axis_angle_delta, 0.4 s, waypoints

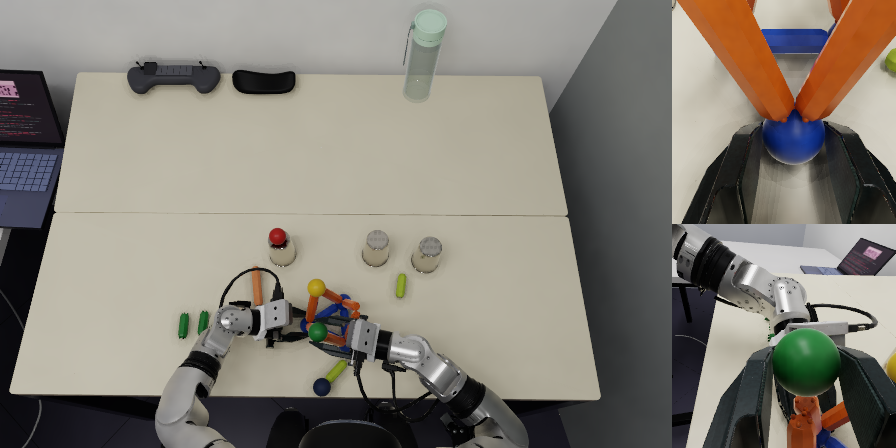R 238 34 148, 25 96 -10, 96 -24 13, 33. L 282 61 20, 3 -88 -48, -100 -3 -1, 34. Camera 39 2 1020, 42 -1 -91, -4 -100 -1

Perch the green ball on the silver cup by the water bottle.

right position: 8.1 -10.4 -0.7; rotation: -0.38 0.48 -0.79 15.5; gripper: 0.1
left gripper: 0.0
